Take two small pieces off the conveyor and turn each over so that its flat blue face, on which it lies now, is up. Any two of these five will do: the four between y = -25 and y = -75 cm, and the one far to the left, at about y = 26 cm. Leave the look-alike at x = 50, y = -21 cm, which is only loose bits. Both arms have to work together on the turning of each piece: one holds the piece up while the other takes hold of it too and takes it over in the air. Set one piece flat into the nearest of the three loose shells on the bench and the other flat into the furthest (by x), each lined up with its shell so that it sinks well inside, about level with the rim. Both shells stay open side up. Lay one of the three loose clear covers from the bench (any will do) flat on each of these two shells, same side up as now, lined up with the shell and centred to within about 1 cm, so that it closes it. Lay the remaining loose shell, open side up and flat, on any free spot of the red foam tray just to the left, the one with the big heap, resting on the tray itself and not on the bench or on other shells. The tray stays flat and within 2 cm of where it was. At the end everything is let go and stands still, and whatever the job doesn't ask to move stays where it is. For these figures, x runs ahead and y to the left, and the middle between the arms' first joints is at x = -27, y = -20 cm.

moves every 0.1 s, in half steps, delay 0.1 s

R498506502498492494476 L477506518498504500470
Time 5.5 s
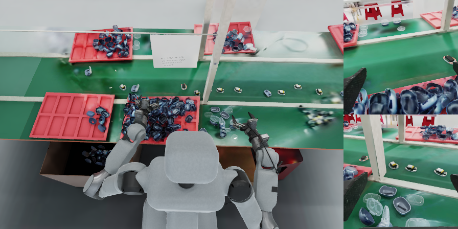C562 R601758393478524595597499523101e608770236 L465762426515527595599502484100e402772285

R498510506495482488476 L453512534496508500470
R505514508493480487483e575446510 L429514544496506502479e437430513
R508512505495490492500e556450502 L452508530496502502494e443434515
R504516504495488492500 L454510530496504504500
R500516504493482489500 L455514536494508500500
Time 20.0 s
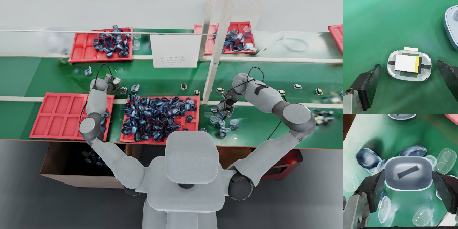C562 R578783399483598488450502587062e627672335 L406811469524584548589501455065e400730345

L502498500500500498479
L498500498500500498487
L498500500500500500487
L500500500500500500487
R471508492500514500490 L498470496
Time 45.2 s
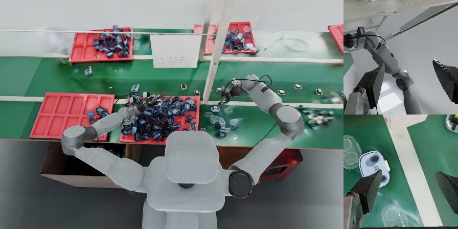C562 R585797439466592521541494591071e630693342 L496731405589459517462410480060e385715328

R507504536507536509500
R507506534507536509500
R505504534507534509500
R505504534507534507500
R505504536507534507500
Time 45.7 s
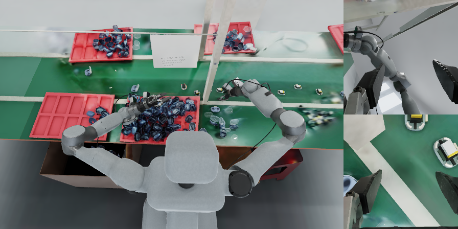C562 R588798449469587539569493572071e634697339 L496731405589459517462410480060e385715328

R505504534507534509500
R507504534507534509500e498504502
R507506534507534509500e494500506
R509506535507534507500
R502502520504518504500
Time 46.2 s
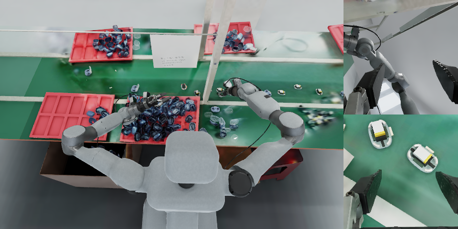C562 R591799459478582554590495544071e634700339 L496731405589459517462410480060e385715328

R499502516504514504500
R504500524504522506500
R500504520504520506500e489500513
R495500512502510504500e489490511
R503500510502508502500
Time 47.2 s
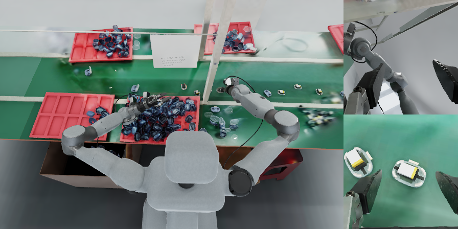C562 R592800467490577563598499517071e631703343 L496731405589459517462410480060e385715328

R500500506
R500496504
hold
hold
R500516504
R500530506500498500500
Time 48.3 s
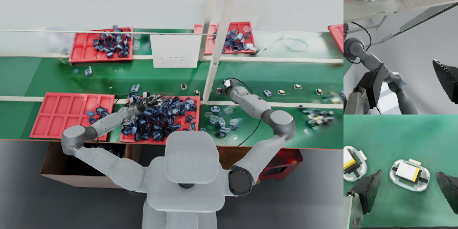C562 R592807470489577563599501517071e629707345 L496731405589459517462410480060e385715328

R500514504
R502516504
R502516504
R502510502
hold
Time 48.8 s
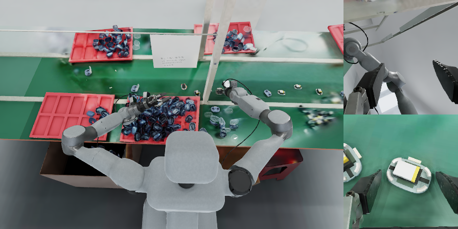C562 R592810470489577563599501517071e628709347 L496731405589459517462410480060e385715328

hold
hold
hold
R500500500502500500469
R500500500502500500469
R502502498500500498479
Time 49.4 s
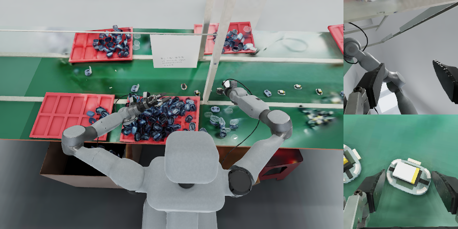C562 R592810471489576564599501517058e628709347 L496731405589459517462410480060e385715328

R502502498500500498487
R502502498500500500487
R502502498500500500487
R501472490
R501444482500500502490
R497444492
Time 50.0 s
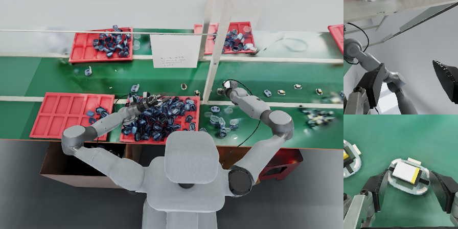C562 R593808469489577563599500517054e630708345 L496731405589459517462410480060e385715328

R489446483505494510490
R483442465507492517490
R491444469507494517490
R479448464510490519490
R474448454512488525490
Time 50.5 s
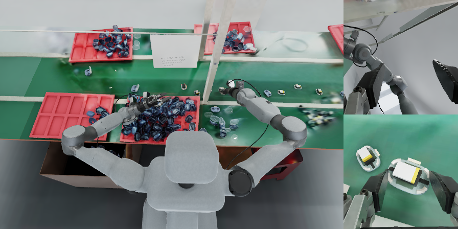C562 R592796461478573565597510522054e638704334 L496731405589459517462410480060e385715328

R485462463510492519490
R483462463510490519490
R474450456512486525490 Le502490506
R489462467510492519490 Le502490506
R483462467510492519490
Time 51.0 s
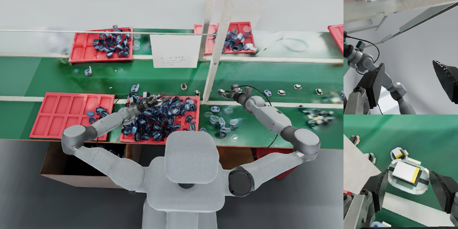C562 R588786450458561568591526532054e646705319 L496731405589458517462410480060e385715328

R472452456512488525490
R483464461508492519490
R477466462507494517490
R464454457512490523490
R471462458510492521490
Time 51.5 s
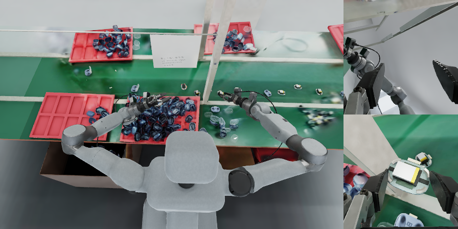C562 R582777440443546568582539542054e650707309 L496732405589459517462410480060e385714329

R469464462508494519490
R460456457508492523490
R460458457508490523490
R462460457508492521490
R458458457510494521490
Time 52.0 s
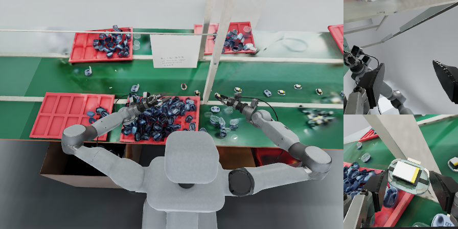C562 R574767429430529566569551551054e652708301 L496731405589459517462410480060e385714329

R454458455510492521490
R452460454508492521490 L524508494496500504512
R454460455508494521490 L545516486493502507512
R452462456508492521490 L556518477491504507508
R470478472503494512490 L533510485494502504500
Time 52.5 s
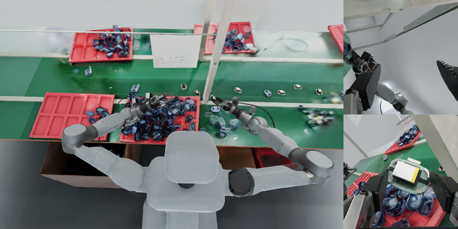C562 R562757417423509563555559559054e653710297 L501733404591462519465408483070e386714329

R470478474503496512490 L533510483494502502500
R461464467507496517490 L543516485493500507500
R450462456508494519490 L556520477491504507500
R470478472503496512490 L533510485494502502500
R468476472503496512490 L533512485494502504500
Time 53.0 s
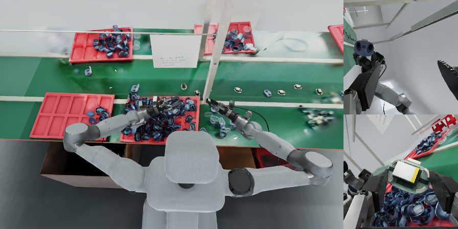C562 R553750409420496560544563564054e653710296 L512737400592467520469406489071e387714332

R459466467505496518490 L543518485491502507500
R451466460506492520490 L550516478491504507500
R466478473505494512490 L533510485494502504500
R474482480503498510490 L527502492e502518502
R474480480503498510490 L528500494e502520502
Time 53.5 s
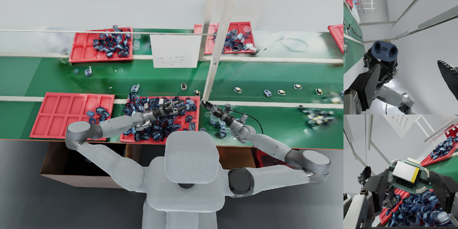C562 R545744402419484556534565568054e653711299 L521740397594473521473404495071e389714334

R472482478503496510490 L528498494498502500500
R479484484503496508490 L524500496
R483488487502498506490e497492516 L518500497
R487488491e497490516 L514500497e500514496
R487486491502498504490 L512500497e498518494
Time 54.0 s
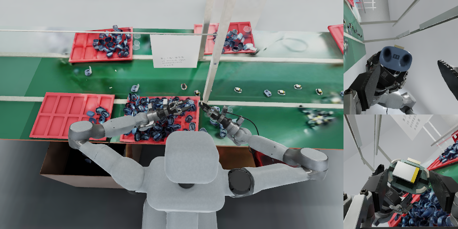C562 R540741398419478555529566569054e652711302 L527740396594473520473404496071e390717336

R489486493502498506490 L512500497498500500500
R489488493502498506490 L512500497
R489490491 L512500497
R492492495 L508500497
R496494498 Le498508494
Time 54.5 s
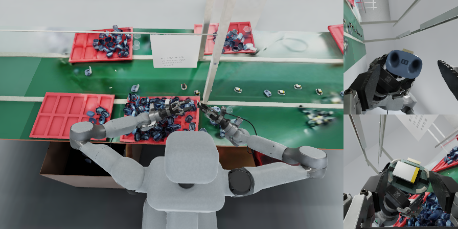C562 R537739396419475553526566570054e652710303 L529739396594473520474404497071e390719336

Le495508492
R500496500
hold
hold
L512502497498498504500
L520502494
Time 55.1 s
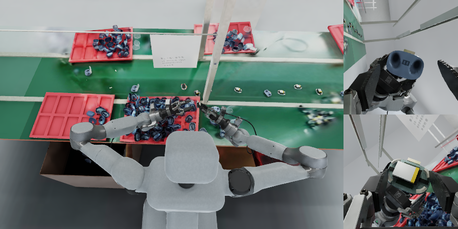C562 R537738396419474553526566570054e652710303 L530740396594474521474403497071e390720336

L521494492
L514496497
L512496499e500518494
L514496501e500522494
L514492499
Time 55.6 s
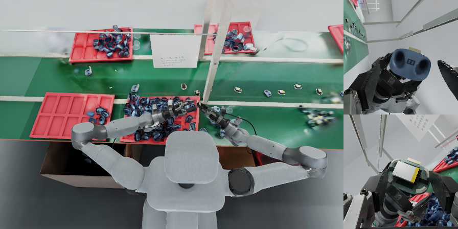C562 R537738396419474553526566571054e652710303 L534740395595476522476403497071e391722337

L514494499
L514494501
L510498501
L504498500e497516492
Le497514490
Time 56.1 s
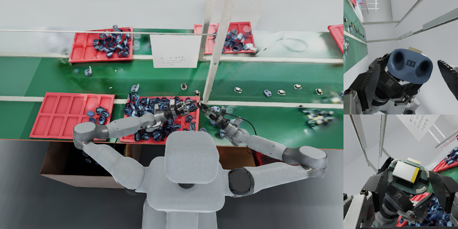C562 R537738396419474553526566571054e652710303 L537739395595475521475403497071e392724338

hold
hold
hold
hold
L500500500500498502470
L500500500500498502470
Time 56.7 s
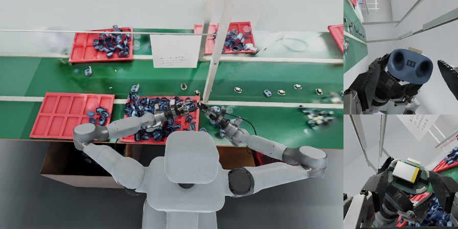C562 R537738396419474553526566571054e652710303 L537739395595476522476403497067e392725337

L500498500500500500479
L502500500500500500487
L502500500500500500487
L502500500500500500487
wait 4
R498500500500500500514
R498500500500500500507
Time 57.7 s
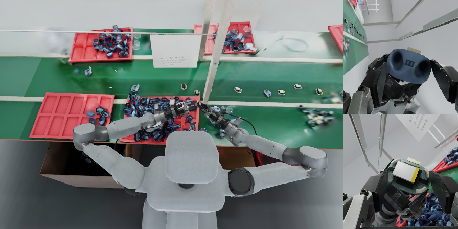C562 R537738396420474554526566571055e652710303 L537738395594476522476403497055e392725336

hold
hold
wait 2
R532500493
R559500487502498498500
R554502494
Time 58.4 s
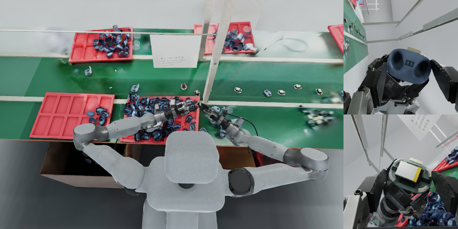C562 R540738394419474552525566571061e652710300 L537738395594476522476403497055e392725336

R551516506501496488500 L484516499503502510490
R557528508502490478500 L470530498507504517490e477496468
R556518518505496482500 L472520502505502514490e482502471
R542522521504494480500 L492520501505502518490
R538536521504488472500 L505530490510506529490
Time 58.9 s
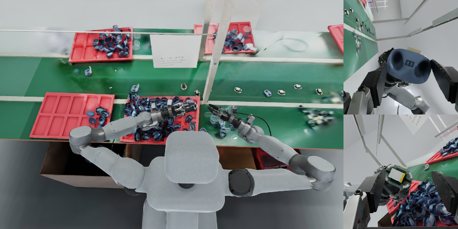C562 R552743395413484546528561574061e654710292 L533744395597486519486401494055e389724332

R547540532505486467500 L509528487515508533490
R545540533507486467500 L509528487515506531490
R545540533507488467500 L509530487513506531490
R545540531505486467500 L509532485511508533490
R543538531505486467500 L509530485513508533490
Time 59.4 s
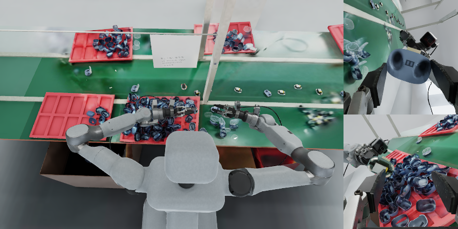C562 R562754400406509533533548581061e653708297 L535754392598514514516403484055e388719333

R545538533505488467500 L511530485513508533490e507490511
R545538531505486467500 L511530483513508533490e509492515
R543538531505486467500 L513526485515508531490
R543540533505486467500 L513528485513510531490
R542540529505486467500 L513528485513510531490
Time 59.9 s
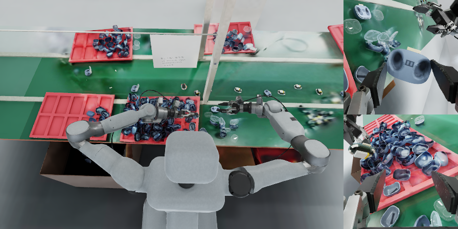C562 R571765406409537520533533588061e650704309 L536764389590542512544415472055e390715337

R544542529505488467500 L511530487513508533490
R542540529504488470500 L511532483513508533490
R542542527503486468500 L511532483513508533490
R542540529505484467500 L511532485513508533490
R542538529505486467500 L513532485513510533490
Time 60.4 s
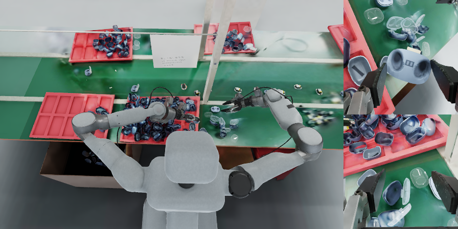C562 R582776412422562510527520594061e645700321 L538774387573567513566436460055e398709346

R542542527505486467500 L511532485511510533490
R540540525506486469500 L511532485511508533490
R540540525505486467500 L509534487513508533490
R542540527505486467500 L509534487513508533490
R540540527503484468500 L509534489513508533490
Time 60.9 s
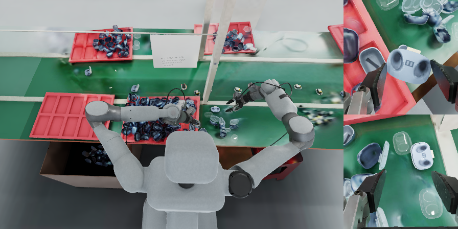C562 R592788418443582503518508598061e639696332 L540784383550585516579463450055e413702359

R525524516503492482500e476482528 L507518493508506519490e546496526
R521522512503494484500 L506516496505504516490e540504521
R531528512502492478500 L504522496508504519490
R521522514503490482500 L509522489508506519490
R515512509501496490500 L504512496505502512490
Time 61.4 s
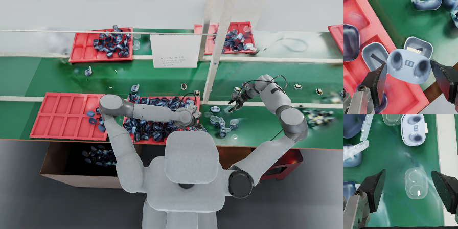C562 R598795422460592501509503600061e632692339 L541790381533592521581484444055e427699366

R515514507501498490500 L502508500503502510490
R517516507501496488500 L500510500503502512490
R513514507501496490500 L504510498505502510490e527514512
R512512505501496492500 L502510500505502510490e521522510
R512512503499496492500 L506510496503502508490
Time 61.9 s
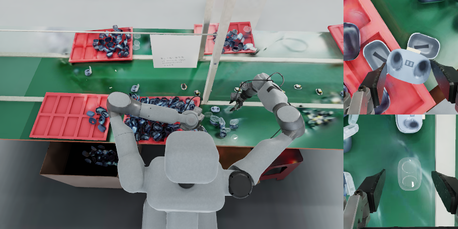C562 R602798425469595501505500600061e629691342 L541793381524594524582494443055e435699369

R510512505499496492500 L506508496503502508490
R510514505501496492500 L504508496503502508490
R510510503 L502506498e512514505
R504506498e492492505 Le502516502
R502504498e492492505
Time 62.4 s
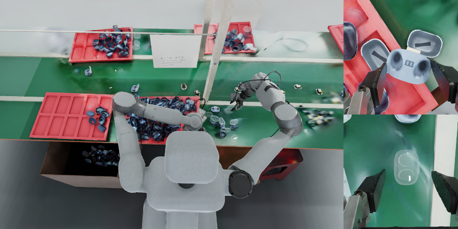C562 R604800426474597501502500600061e628691344 L542795380519595526581500442055e440701371

hold
hold
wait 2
R498526502 L529508506
R496548502 L551516508
R496548496 L547514506
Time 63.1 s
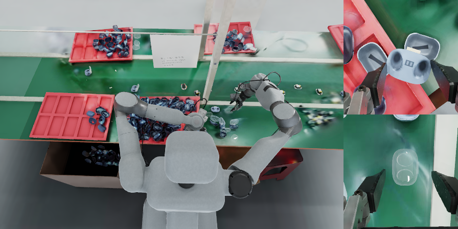C562 R604803426474597502502499600061e627691345 L545796381519595526581500442055e442703372

R498532498 L531520506e531534508
R498522502 L522526504500500502490e525540506
R498520500 L520528496
R498516498 L518520501
R498512498 L510514501
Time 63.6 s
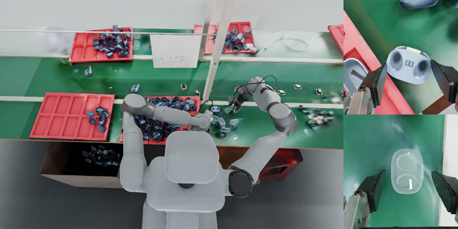C562 R603810426474597501502500600061e625695347 L552801382518595526581501441055e450710374

R500506500 L504514498
L502516498
L502518496e500524500
L502518496e500526498
L502516496
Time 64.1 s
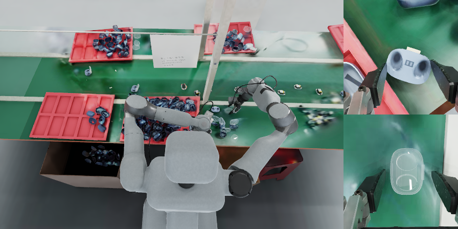C562 R603811426474597501502499600061e625695347 L553805382518595526581501441055e452713374

L500508500
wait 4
R500502500
R500502500
R500502500500502500468 L500500500500498500514
R500502500500502500468 L500500500500498500511
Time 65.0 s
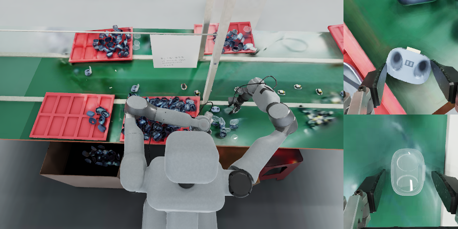C562 R603811426474597501502500600056e625696348 L553806382518595526581501442055e451715374

R500502500500500500478 L500500500500500500508
R502504498500500498487
R502504498500500498487
R500504498500500500487
R502504498
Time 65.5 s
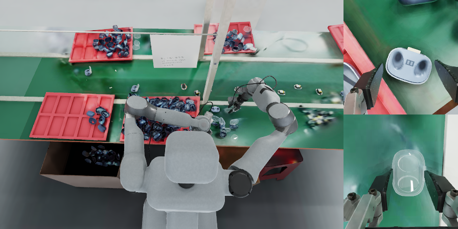C562 R603811426474597501503499600043e625695347 L553806382518595526581501442064e451714374

R500472498 L496464500
R500440498 L492430501502500498500
R476438504 L479420512509502493500
R454458506 L461436511513504491500
R442472501 L451446510513504489500
R436478503 L448452506513504487500
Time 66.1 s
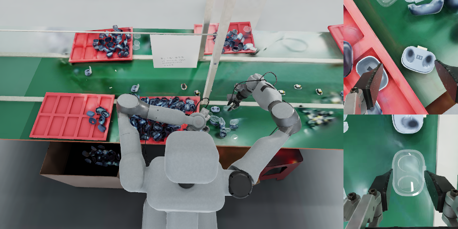C562 R598802426475597501503500600043e625690346 L547792384522593531581501441064e441708372

R432486503 L444456508515504489500
R430492502 L442460507515504489500
R452492502 L462472503509504491500
R466510501 L460474501509504491500
R468528503 L448464508513504489500
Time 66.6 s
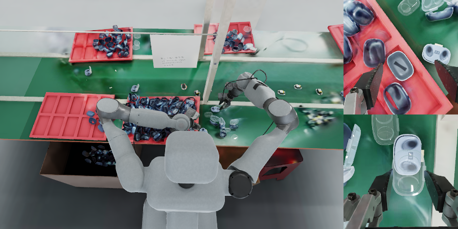C562 R584800427474597501503499600043e622688348 L534783387532586541579500439064e420706363

R460540497 L437462509515504489500
R472526496 L460474503509502493500
R488508497 L460476501509502493500
L450464508513504489500
L438466507513504489500e416490408
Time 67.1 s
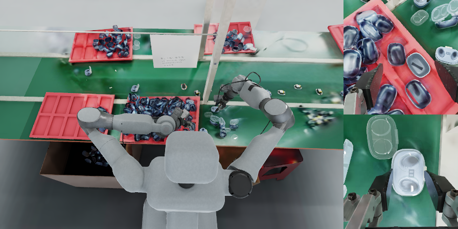C562 R578806427474597501503500600043e620690351 L522775389541577549577500437064e402706350

L458476503509502491500e446486432
L464480503507500493500
L468478505507502493500
L468482505508502495500
L476484504506502496500
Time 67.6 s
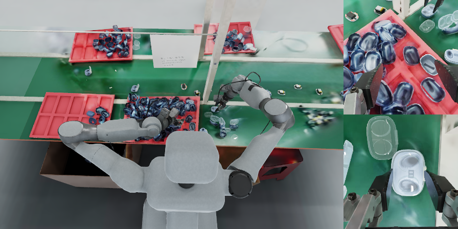C562 R578806427474597501503500600043e620690351 L512768391547569555576500435064e387705332

L482488501504502496500
L484490503
L486492501504500498500
L488490501
L488492499502500498500e490488477
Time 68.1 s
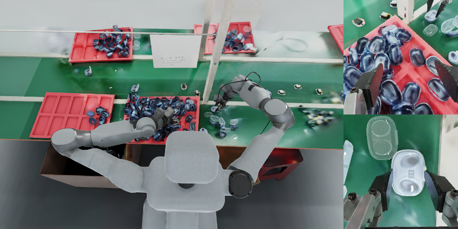C562 R578806427474597501503500600043e620690351 L507765392550566557575500434064e383705323

L488492501504502498500e490486477
L490492503
L496498500
hold
hold
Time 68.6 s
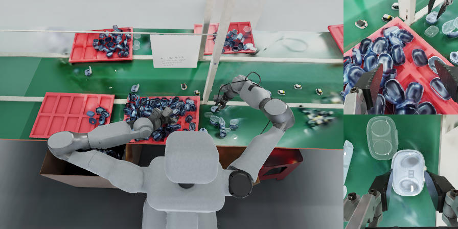C562 R578806427474597501503500600043e620690351 L505764393551564558575500434064e381704319

hold
hold
R500500500500502500514
R500500500500502500511
R500500500500500500508
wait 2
